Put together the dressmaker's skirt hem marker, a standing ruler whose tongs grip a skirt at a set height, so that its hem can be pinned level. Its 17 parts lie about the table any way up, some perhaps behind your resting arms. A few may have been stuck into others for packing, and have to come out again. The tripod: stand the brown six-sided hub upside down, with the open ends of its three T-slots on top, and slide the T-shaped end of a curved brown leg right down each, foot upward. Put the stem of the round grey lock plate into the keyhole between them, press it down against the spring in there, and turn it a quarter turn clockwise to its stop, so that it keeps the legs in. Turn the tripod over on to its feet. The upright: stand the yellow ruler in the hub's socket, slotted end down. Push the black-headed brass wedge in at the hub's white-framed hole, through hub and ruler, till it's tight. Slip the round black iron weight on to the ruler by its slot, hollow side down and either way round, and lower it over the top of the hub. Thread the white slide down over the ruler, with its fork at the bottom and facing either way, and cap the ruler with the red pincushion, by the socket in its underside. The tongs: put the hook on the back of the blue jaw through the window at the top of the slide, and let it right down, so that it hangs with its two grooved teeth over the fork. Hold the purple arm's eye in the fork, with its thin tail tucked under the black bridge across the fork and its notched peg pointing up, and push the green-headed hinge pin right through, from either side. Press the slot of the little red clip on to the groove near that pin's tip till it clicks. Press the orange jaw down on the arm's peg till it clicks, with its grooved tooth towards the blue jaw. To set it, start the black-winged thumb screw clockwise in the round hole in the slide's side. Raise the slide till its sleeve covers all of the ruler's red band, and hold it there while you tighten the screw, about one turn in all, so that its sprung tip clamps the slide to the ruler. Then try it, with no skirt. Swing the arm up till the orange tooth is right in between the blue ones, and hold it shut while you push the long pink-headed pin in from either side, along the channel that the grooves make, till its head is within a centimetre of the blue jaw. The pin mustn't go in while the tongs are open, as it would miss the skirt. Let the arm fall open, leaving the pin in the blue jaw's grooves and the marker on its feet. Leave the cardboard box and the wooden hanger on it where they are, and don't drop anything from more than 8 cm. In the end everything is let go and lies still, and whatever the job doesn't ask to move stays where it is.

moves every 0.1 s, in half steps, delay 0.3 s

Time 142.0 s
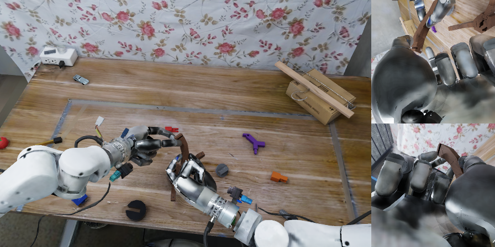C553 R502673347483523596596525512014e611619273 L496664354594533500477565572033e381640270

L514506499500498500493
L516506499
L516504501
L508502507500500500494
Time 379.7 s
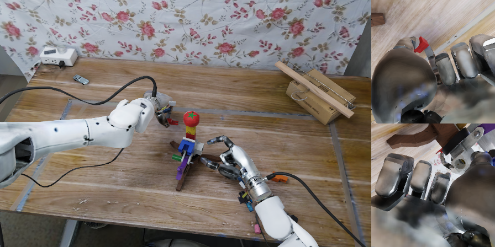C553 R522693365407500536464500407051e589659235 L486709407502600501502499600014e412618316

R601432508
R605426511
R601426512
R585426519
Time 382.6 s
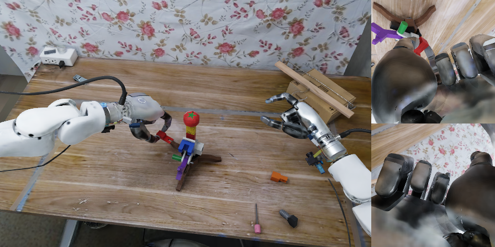C553 R558658375407500536464501407051e608640237 L486674363519598502558487580014e375599292

L588536408506548504490
L599548414506548506490
L605566425506542508490
L608576437505538510490
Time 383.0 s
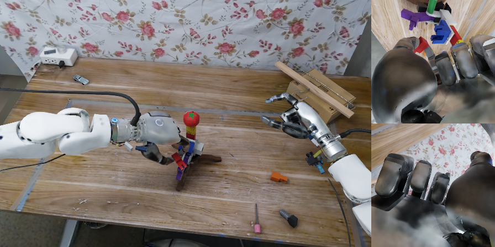C553 R558658375407500536464501407051e608640237 L497676346520598502579483558014e377601294

L599586454501530510490
L592586472501522508490
L575582487500516506490
L564576494498512504490
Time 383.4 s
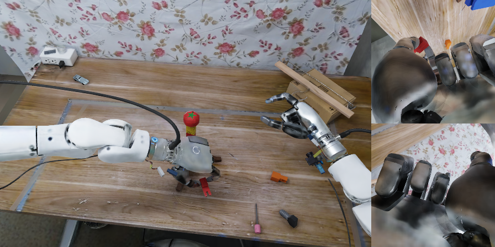C553 R558658375407500536464501407051e608640237 L516688334514599502593486534014e392608307

L554570503498508502490
L550568505498506502490
L546566505498506502490
L546566505500506502490
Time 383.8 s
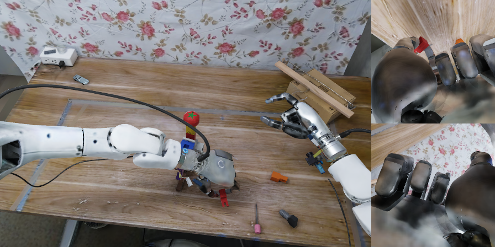C553 R558658375407500536464501407051e608640237 L531705334511599501596489525014e411616315

L530542500
L513518491
L503504492
L502502496
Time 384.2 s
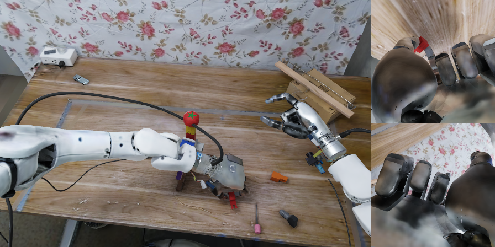C553 R558658375407500536464501407051e608640237 L538715337509600501597491522014e421621317

L502502496
L502502496
L502502496
hold
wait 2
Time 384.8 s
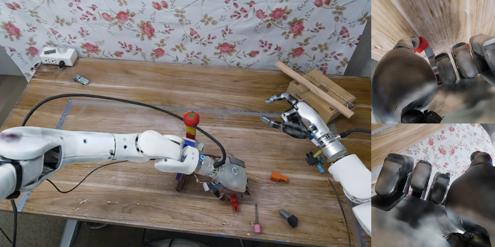C553 R558658375407500536464501407052e608640237 L539717336509600501597491521014e424622317

hold
L500508500
L500514500
L498518498500500498490
L498518498
L498514498500500498490
L500512500
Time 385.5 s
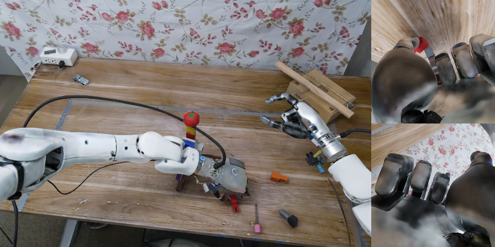C553 R558658375407500536464501407052e608640237 L539718336510600501597490521014e424623317

L500514500
L500510500
L500504498
hold
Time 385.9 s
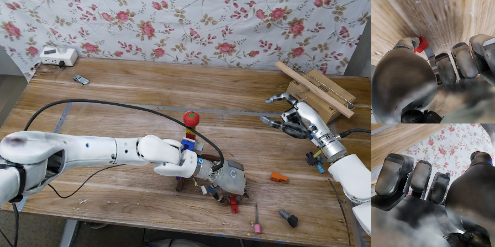C553 R558658375407500536464501407052e608640237 L539721336511599501597489521014e425625316

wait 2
L500500500500500500517
L500500500500500500517
L500498502500500500513
L502498504
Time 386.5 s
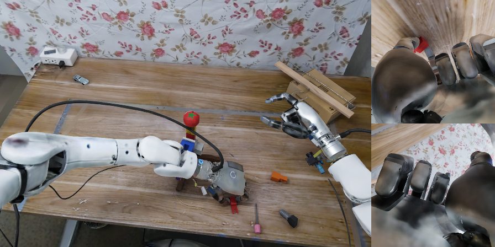C553 R558658375407500536464501407052e608640237 L539722336511599501597489521014e425625316

L498476504
L496454502
L496438506
L495434510
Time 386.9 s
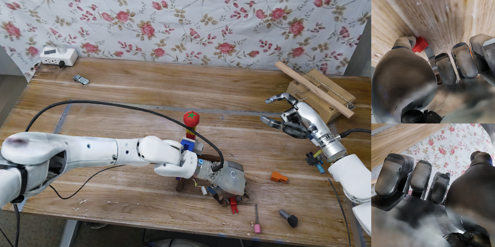C553 R558658375407500536464501407052e608640237 L539721335511599500597490521024e424624316

L497458512
L499480512
L499494508
L500496506
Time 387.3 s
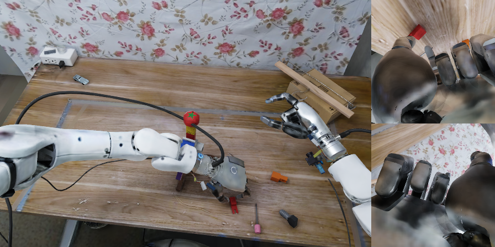C553 R558658375407500536464501407052e608640237 L538712335511599500597489520024e421621317

L501496508
L501496508
L500496506
L500496504
hold
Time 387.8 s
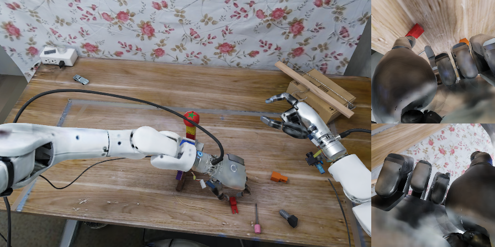C553 R558658375407500536464501407052e608640237 L538711335511599500597489521024e420620317

hold
hold
hold
L485476491496496498500
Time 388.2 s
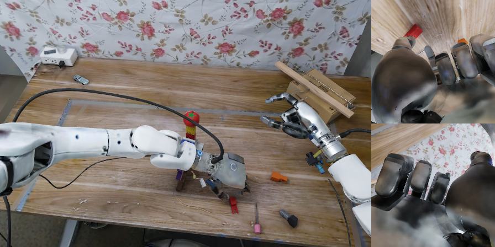C553 R558658375407500536464501407052e608640237 L538710336511599501597489521024e419619317

L469452484492492499500
L459442483492492499500
L457440485492492499500
L453436483490488497500
L449430483488486497500
L435424484476476496500
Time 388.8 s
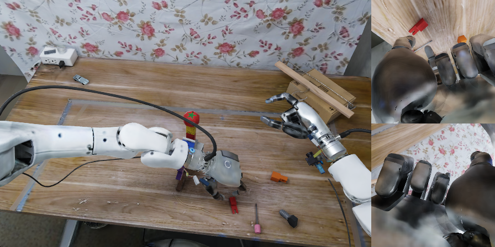C553 R558658375407500536464501407052e608640237 L532702332512599496596490526024e410616315

L427416487467468492500
L424428497463462490505
L424438503459460491505
L428452509457458493500
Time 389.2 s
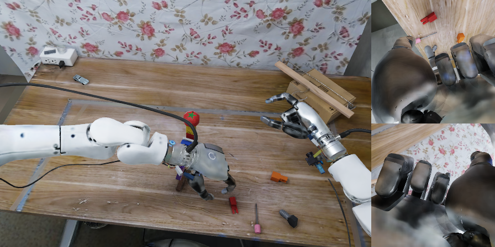C553 R558658375407500536464501407052e608640237 L522687327517597482591492540024e396611309

L432462508457458493500
L439470510455458493500
L443476512455458491500
L445480514457458491500
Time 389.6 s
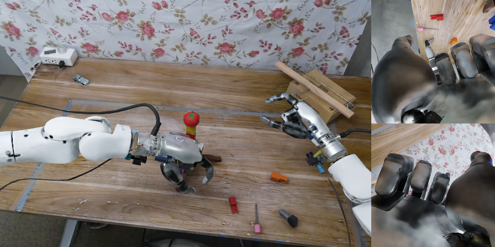C553 R558658375407500536464501407052e608640237 L509674327531587461576502565028e380606297

L447484513455458493500
L451488515455458493505
L453492517455458491505
L455496519457458491500
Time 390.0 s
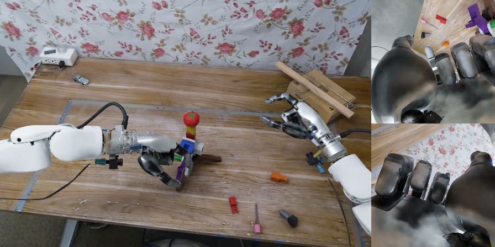C553 R558658375407500536464501407052e608640237 L498668330551568447554522581028e372604285

L457500521457460493500
L461502519455460493500
L463506522455460491500
L465508524457458491500
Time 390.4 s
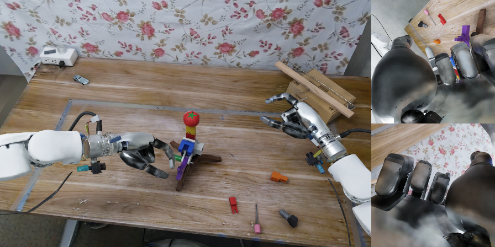C553 R558658375407500536464501407052e608640237 L490665334571546447532547583032e368601276

L464508532453454491500e500460494
L464512538449452491500
L468518538455458493500
L476524538457460493500
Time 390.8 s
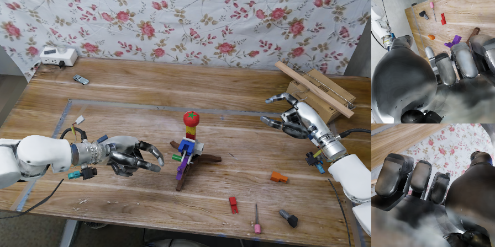C553 R558658375407500536464501407052e608640237 L484666338587525457514570570032e366597273

L480536537455460493500
L490552539457462493500
L497564540457462493500
L509580542462470494500
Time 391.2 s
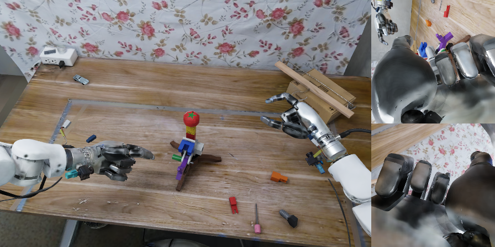C553 R558658375407500536464501407052e608640237 L478669347598508482501589545032e367594274

L521590543468476496500e546508591
L528588538478484499500e550518587
L532586524484492501500
L532582524488492501500
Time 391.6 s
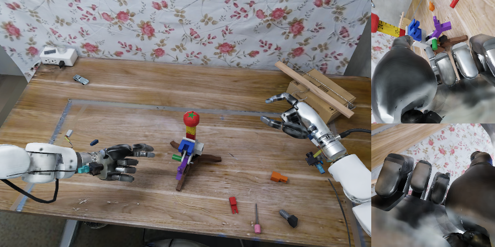C553 R558658375407500536464501407052e608640237 L477681357600499508500598517032e371595284

L534578528488492499500
L523550513492496499500
L512522499
L504506496
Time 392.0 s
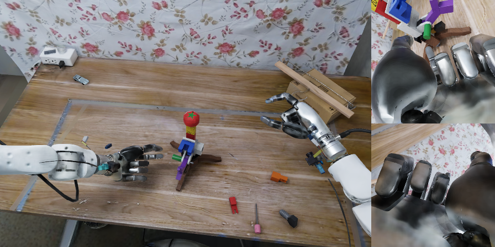C553 R558658375407500536464501407052e608640237 L482696365598499517500600506032e380599298

hold
hold
R484484493515492483500
R467468486532484464500
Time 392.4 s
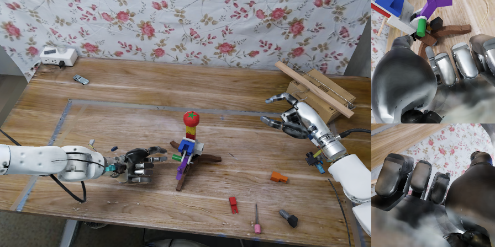C553 R558658375407500536464501407052e608640238 L485700366598499518500600504032e383602301

R461458482540480459500
R461462480540480461500
R458470475538476462496
R454474467538474462500
R453484461540472463500
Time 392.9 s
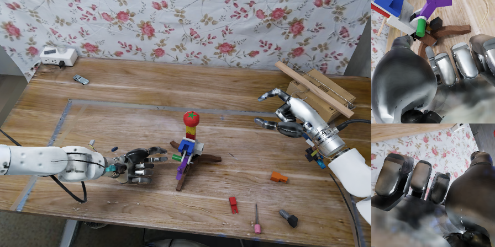C553 R551654372405516527478528407052e609638240 L485700365598499518500600504032e383602301

R451494455538470464500
R455508451536470466500
R452512445536468466500
R456528443532466466495
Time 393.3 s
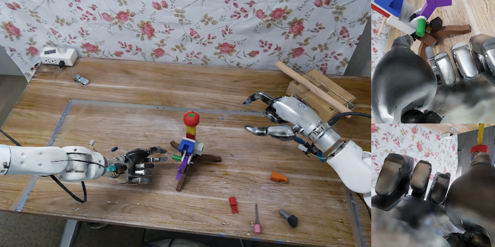C553 R541652364409537516508555417050e610637244 L485700366598499518500600504032e383602301

R458534441532464466495
R466550440530462464500
R468558438526462464500
R476568441524462462500
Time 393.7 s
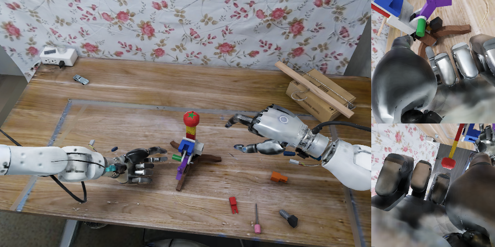C553 R532660350421561506547566441045e610636249 L485700366598499518500600504032e383602301

R482578443522460463500
R497586448520460461500
R505590454517462459500e510470529
R520592463515464457500e512464533
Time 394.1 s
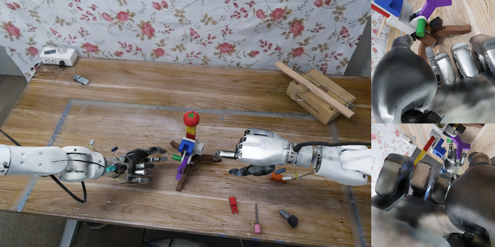C553 R528675339438579499574558466045e609636253 L485700366598499518500600504032e383602301

R534596470513464453500
R539580481509470457500
R539566489508474461500
R542558497506478464500e500478536
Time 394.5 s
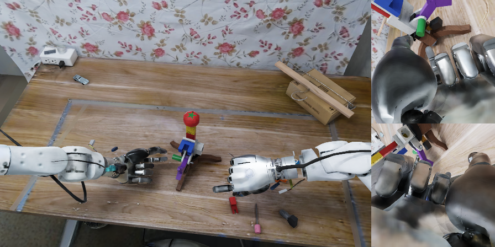C553 R532696331467594497594533494045e610632258 L485700366598499518500600504032e383602301

R538554498506480468500e500478534
R528530502505488480500
R508506499502496494500
hold
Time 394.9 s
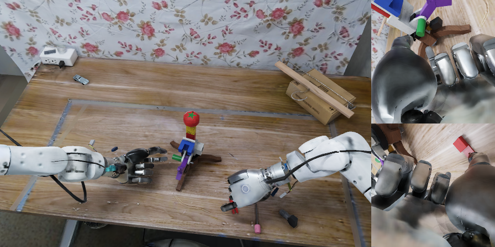C553 R543712329498600500599502514045e609630265 L485700366598499518500600504033e383602301

hold
hold
R491510521
R479522543
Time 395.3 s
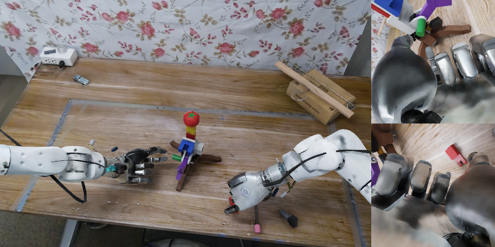C553 R543713329501600501599499515045e609629267 L485700366598499518500600504033e383602301

R472528540498500502493
R480530527498498502493e480502535
R491530513500498500495e491496523
R498528504
R498520498500500500492
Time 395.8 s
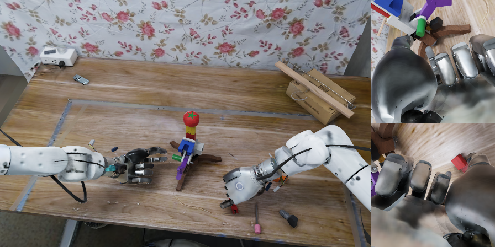C553 R540718336500600500599500516037e605631273 L485700366598499518500600504033e383602301

R498512494498500500493
R496506494498500500474
R496504496500500500476
R498502496500500500489
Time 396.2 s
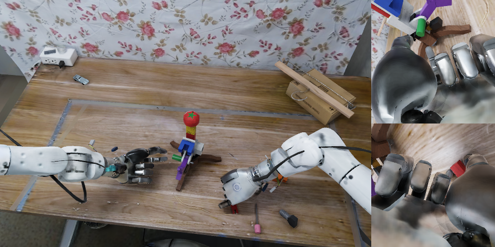C553 R540722336501600500599499516027e604631275 L485700366598499518500600504033e383602301

R500502496500500500489
R502502498500500500489
R502478498
R502452498
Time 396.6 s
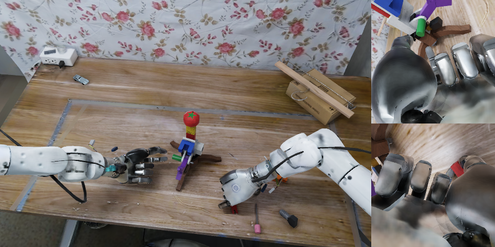C553 R539722336501600500599499516015e604631274 L485700366598499518500600504033e383602301

R500436504e518464505
R501432508e519458509
R506460508
R504486508
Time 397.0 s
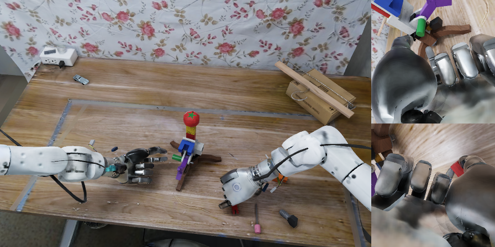C553 R539715335500600499599500516015e605629274 L485700366598499518500600504033e383602301

hold
hold
hold
R470448502500504524490 L517500487498502500500
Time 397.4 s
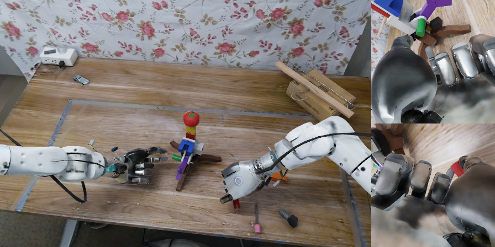C553 R539710336501600500599499516015e607625275 L485700366598499518500600504033e383602301

R442396504499510546490 L534498474
R439376520501514552490 L543496477
R441380524499516548490 L539498489
R440382528497518548490 L534498500498502500496
R442382534497518548490 L530498502
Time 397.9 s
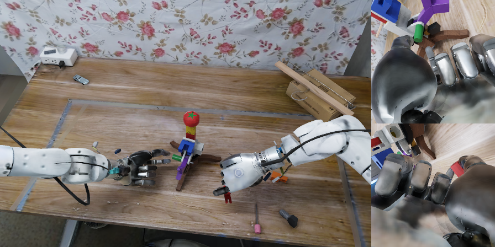C553 R529693337475597500596525511015e610623272 L489700362598500518499600503033e384603302

R446384537497520546490 L518500507500500500492
R444382538495520548490 L509502509500500498493
R463384548491524549490 L502502506500500500476
R484388559487528549490 L500500504500500500478
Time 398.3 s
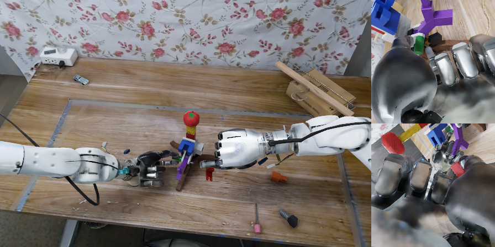C553 R517671342446584502584554500015e611623269 L494700363599500517499600502030e387603305

R515394575483532549490 L500500498500500500490
R531402580481532547490 L500500498500500500490
R541404586479534545490 L500500498500500500490
R539402582479532545490 L500500498
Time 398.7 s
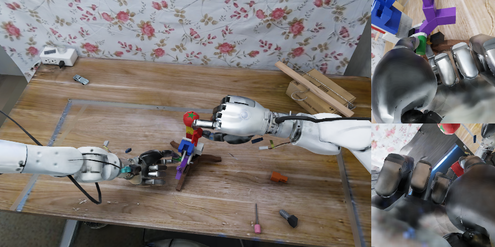C553 R510645352420560509558580481015e610626267 L495700364598500517500600503014e388604305

R541412580479532545490 L500500498
R541422578477532546490 L500500498
R551460573471530542490 L500500500
R560490568466530540490 L500502500
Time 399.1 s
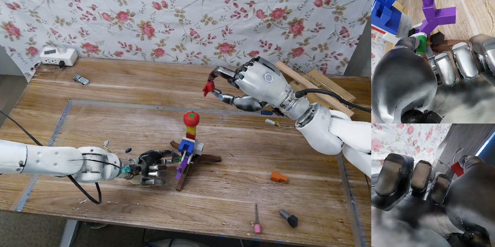C553 R518624370408532522521589459015e610629265 L495700364598500517500600503014e388604305

R570524566462528536490
R574540559458526535490
R578550561458526535490
R578548559458526535490
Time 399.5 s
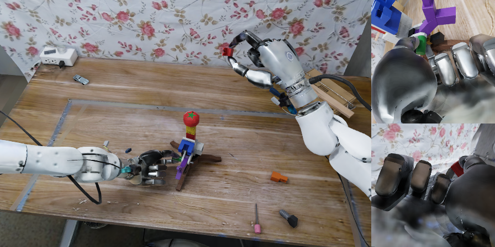C553 R532616387409508540479575437015e608634261 L495700364598500517500600503014e388604305

R574550557458526535490
R570548554458526535490
R552564533456520533490
R535578516454516533490
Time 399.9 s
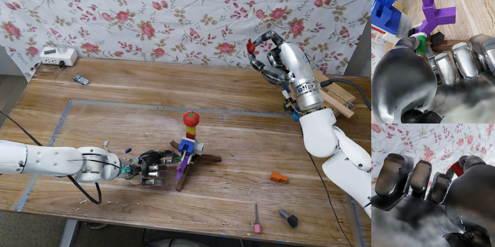C553 R547624399416501554453548426015e607637258 L495700364598500517500600503014e388604305

R513600491450512531490
R496614474450508531490
R488620465450506531490
R488624465448504531490
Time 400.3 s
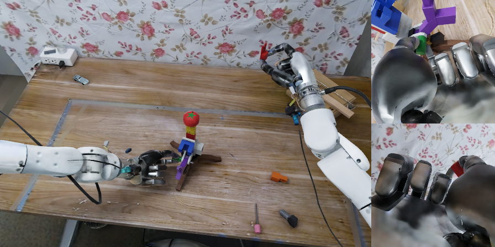C553 R557642406425503566434503425015e606640256 L495700364598500517500600503014e388604305

R486620463448504529490
R487616461448504529490
R469602446450500531490
R454586433452498531490
